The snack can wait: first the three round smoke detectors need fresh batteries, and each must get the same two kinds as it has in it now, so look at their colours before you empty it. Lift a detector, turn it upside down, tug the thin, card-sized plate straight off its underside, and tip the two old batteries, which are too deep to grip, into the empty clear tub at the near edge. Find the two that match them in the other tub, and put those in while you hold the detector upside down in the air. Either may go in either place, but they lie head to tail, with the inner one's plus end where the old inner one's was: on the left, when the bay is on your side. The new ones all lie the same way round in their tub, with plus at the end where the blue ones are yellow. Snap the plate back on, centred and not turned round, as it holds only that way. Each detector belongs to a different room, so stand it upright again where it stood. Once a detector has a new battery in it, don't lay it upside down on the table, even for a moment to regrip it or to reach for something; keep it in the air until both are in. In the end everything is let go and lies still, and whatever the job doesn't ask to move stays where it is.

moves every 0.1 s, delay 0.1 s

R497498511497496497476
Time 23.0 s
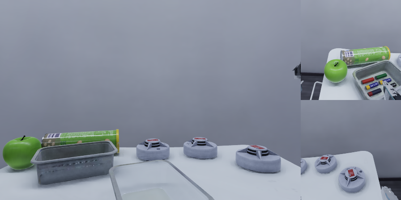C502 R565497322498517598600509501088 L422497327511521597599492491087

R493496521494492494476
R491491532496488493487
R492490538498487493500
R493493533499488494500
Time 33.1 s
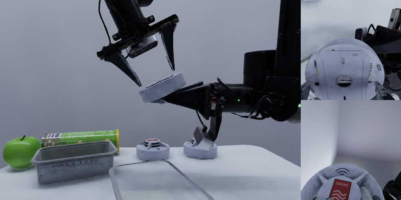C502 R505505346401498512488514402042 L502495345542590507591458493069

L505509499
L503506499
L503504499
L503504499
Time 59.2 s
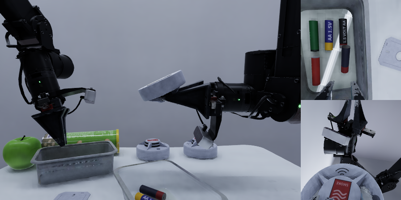C502 R505504346401497512488515402042 L450530351531595496529487405018

L500503498
L500503498
L500502499
hold
hold
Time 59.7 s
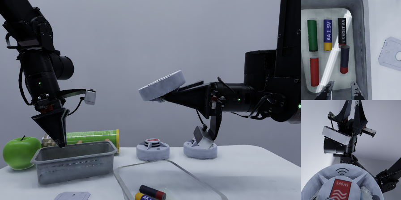C502 R505504346401497512488515402042 L450531351531595495529486405018

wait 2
L502507500500501499500
L504514500500502499500
L508524500501505499500
L510530501502507498500
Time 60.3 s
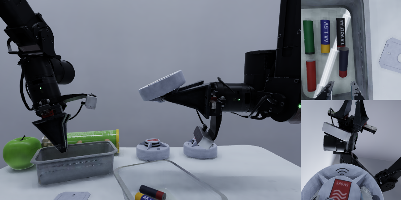C502 R506504346401497512488515402042 L451535350531595494528485405018

L509526502502505498500
L507518502502503499500
L505511502
L504509501
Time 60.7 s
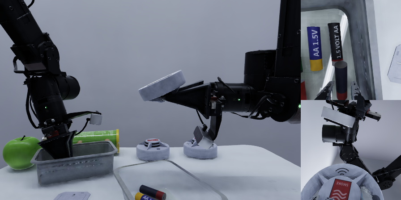C502 R506504346401497512488515402042 L454543350532594493523485404018

L501505501
hold
hold
hold
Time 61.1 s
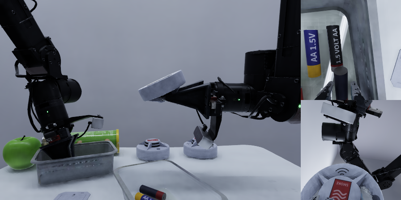C502 R506504346401497512488515402042 L455546350532594494522486403018

L500500501500500500482
L500500500500500500482
L500500500500500500487
L500500500500500500487
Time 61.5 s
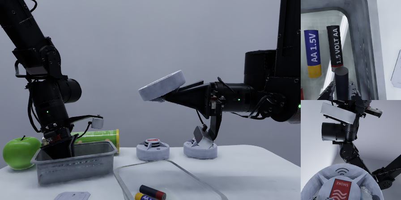C502 R506504346401497512488515402042 L455546350532594494522486403013

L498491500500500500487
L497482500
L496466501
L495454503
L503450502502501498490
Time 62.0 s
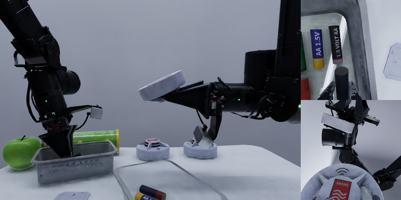C502 R506504346401497512488515402042 L454538351532594494522486403013

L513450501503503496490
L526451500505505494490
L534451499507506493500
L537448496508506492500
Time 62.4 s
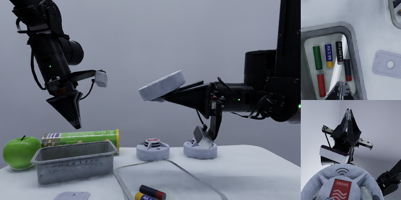C502 R506504346401497512488515402042 L460519352537593498517491402000

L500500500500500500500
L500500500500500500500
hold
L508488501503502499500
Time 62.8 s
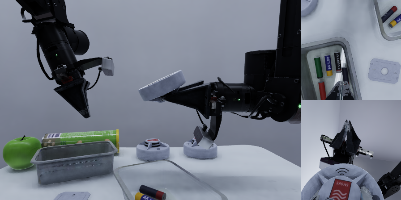C502 R506504346401497512488515402042 L464515352540592499514492401000

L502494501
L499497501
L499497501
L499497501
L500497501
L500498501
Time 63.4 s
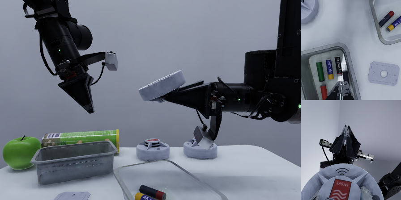C502 R506504346401497512488515402042 L466513352541591499513494401000

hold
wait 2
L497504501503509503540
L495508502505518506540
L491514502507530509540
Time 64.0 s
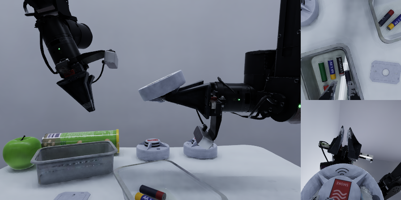C502 R506504346401497512488515402042 L466512352540592500506497400021

L488519500507538512531
L487520499507544512518
L486521499506548511506
L486520498504550510500
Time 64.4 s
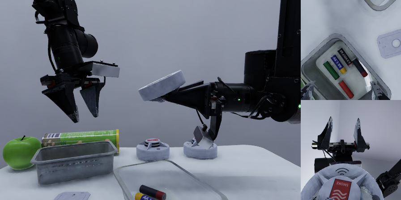C502 R506504346401497512488515402042 L462518354527596493459504409061

L485519497503550510500
L486519495500548508500
L486520495498547507500
L490522494498533505500
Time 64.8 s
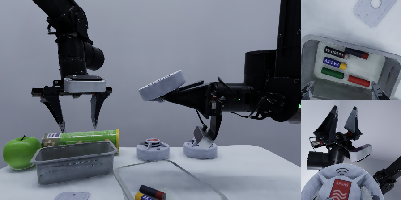C502 R506504346401497512488515402042 L457524355511598485414502449061

L494523493498519503500
L497516495499509502500
L498509497499503502500
L498504498
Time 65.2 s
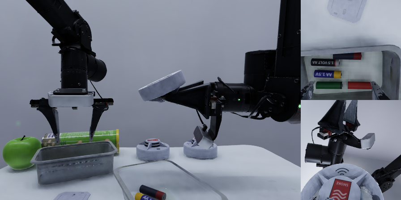C502 R506504346401497512488515402042 L456530354505598482405500470061

L498503498
L498503498
L497504497
L498503497
L499502498
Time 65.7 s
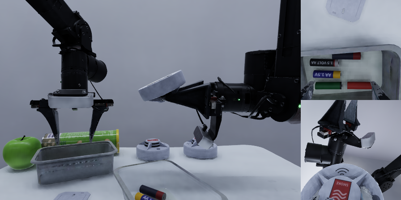C502 R506504346401497512488515402042 L455530354504598482404499471061

hold
hold
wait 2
L500506499
L500512498
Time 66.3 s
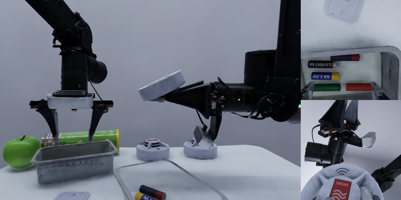C502 R506504346401497512488515402042 L455531353504598481404498471061

L501521497
L502523497
L503520498
L503516500
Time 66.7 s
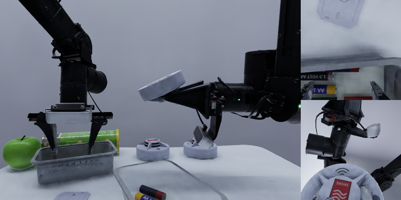C502 R506504346401497512488515402042 L455538351503598480404497471061

L502514500
L501512499500500500500
L501509499
L501508500
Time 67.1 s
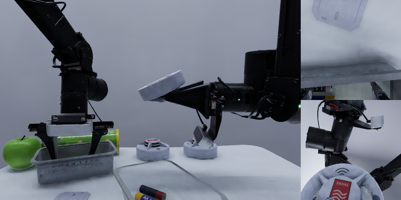C502 R506504346401497512488515402042 L456543351503598480404497472061

L501508499
L501508499
L501507500
L501506500
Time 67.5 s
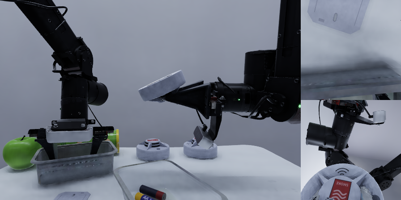C502 R506504346401497512488515402042 L456546350503598480404497472061

L500504500
hold
hold
hold
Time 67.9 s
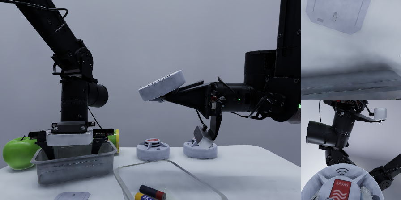C502 R506504346401497512488515402042 L456547350503598480404497472061

L500501500500500499460
L501500500500500499460
L501500500500500500460
L500500500500500500460
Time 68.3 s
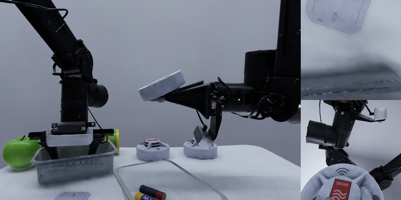C502 R506504346401497512488515402042 L456547350503598480404497472049

L500500500500500500460
hold
L497499499
L493499498
L489498497
L485497496500502500490
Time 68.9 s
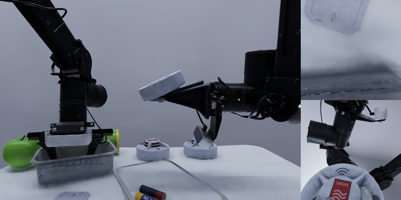C502 R506504346401497512488515402042 L455547350504598480404498471049

L486497501501511500490
L489497507501518500490
L491497510501522500490
L492499509500523501490
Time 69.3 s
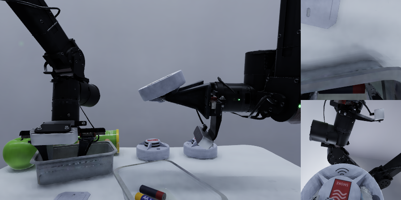C502 R506504346401497512488515402042 L451546351502598481401499484049

L494501505499516501490
L496502502499509501490
L497501500499504501490
L497500500
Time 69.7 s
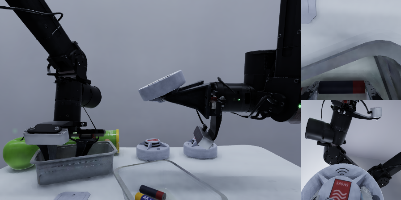C502 R506504346401497512488515402042 L450547353499598480400499501049

L498500500500501501514
L498499500500501501508
L498499500500501501506
L498499500
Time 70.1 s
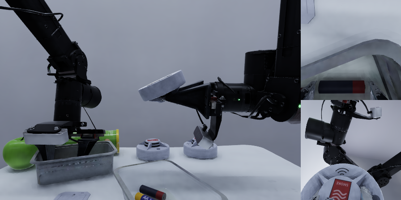C502 R506504346401497512488515402042 L449547353498598480400499502057

L499492501
L499485502
L499471502500500500467
L500460503501499500467
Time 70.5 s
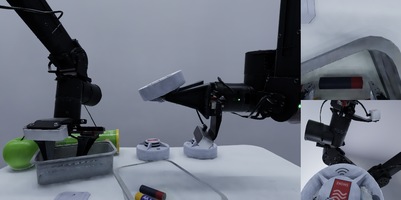C502 R506504346401497512488515402042 L449544354498598479400498503050

L500465502502488502480
L499477499503478504500
L499489498504465506500
L500495499505456507500
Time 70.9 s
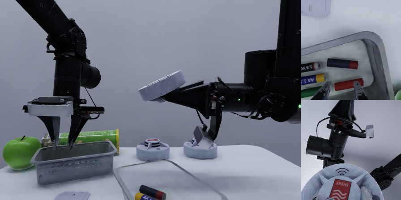C502 R506504346401497512488515402042 L448533354498598482401495485024

L501498501506453506500
L502498502507453505500
L502497502508452505500
L502497502508451504500
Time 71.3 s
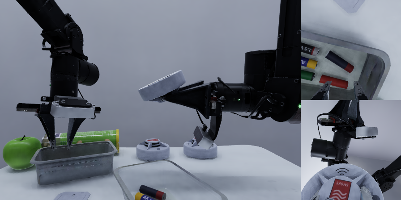C502 R506504346401497512488515402042 L448533353497599487426489434024

L502497502507452502500
L501497503507453501500
L502497502507460501500
L502497502506467501500
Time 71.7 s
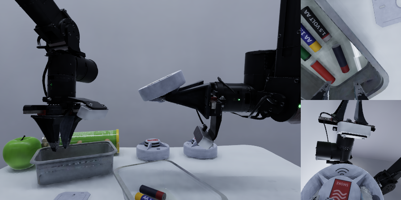C502 R506504346401497512488515402042 L448533352498600493469492405024

L503497503504481500500
L502497504503491499500
L501497503502497499500
L502497503
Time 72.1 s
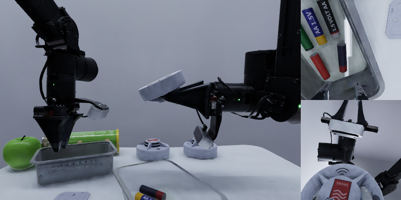C502 R506504346401497512488515402042 L448533351497600496496496400024

L502497502
L501497502
L501498502
hold
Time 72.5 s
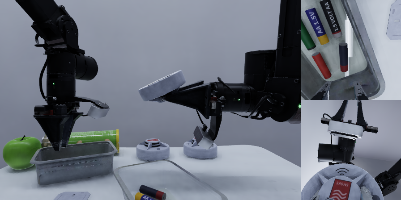C502 R506504346401497512488515402042 L448532352498600497497497400024

hold
hold
L501507500
L501514501
L502521501
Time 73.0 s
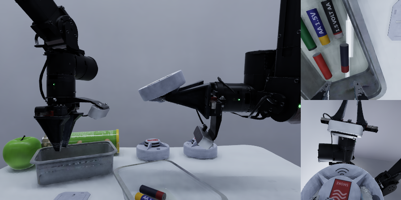C502 R506504346401497512488515402042 L448533352498600498497498400024

L502524500
L502521500500499500500
L502517501
L501511501
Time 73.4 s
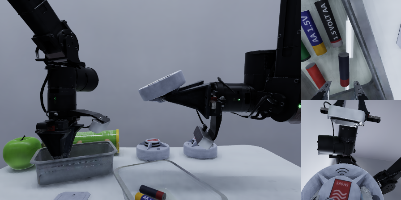C502 R506504346401497512488515402042 L449540352498600498498498400024

L501510500
L501510499
L500511499
L500510499
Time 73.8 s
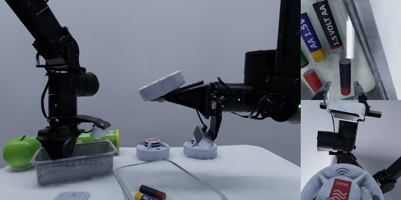C502 R506504346401497512488515402042 L449543352498600498498498400024

L500510499
L500511499
L500508499
L500505499
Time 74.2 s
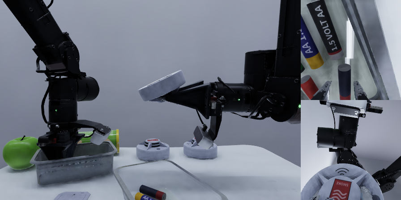C502 R506504346401497512488515402042 L449546352498600499498498400024

L500503499
L500503499
L500502499499500500475
L500501499499500500475
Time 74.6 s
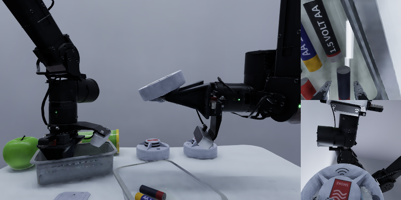C502 R506504346401497512488515402042 L449547352498600498498498400019

L500500500500500500487
L500500500500500500487
L500500500500500500487
hold
L500491500
L500482500
L501464500
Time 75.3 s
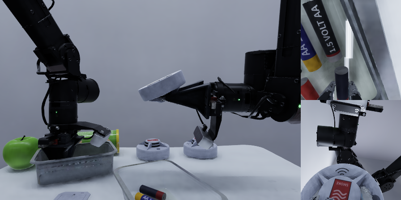C502 R506504346401497512488515402042 L449546352498600497498497400013

L502451501
L511449500501499495490
L519452498502498491490
L533452497503498485490
